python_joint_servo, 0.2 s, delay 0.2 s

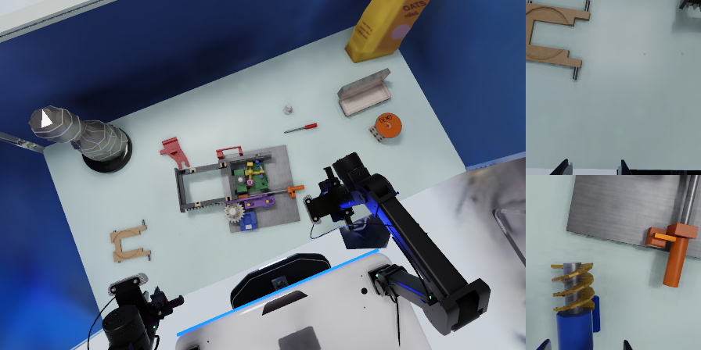R joints 7 88 64 -62 -19 -81, 271 -215 95, 3 32 -95, 100 -5 1, 39. L joints -9 56 61 -66 -5 -9, 230 273 194, 47 -1 -89, -1 -100 0, 28. Camera 284 -35 968, 14 -6 -99, -37 -93 0
right.servo_j([0.122, 1.541, 1.122, -1.077, -0.335, -1.409])
right.gripper.move(0.039)
left.servo_j([-0.165, 0.981, 1.063, -1.148, -0.079, -0.161])
left.gripper.move(0.028)

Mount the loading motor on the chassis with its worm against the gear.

right.servo_j([0.104, 1.518, 1.098, -1.108, -0.271, -1.448])
right.gripper.move(0.040)
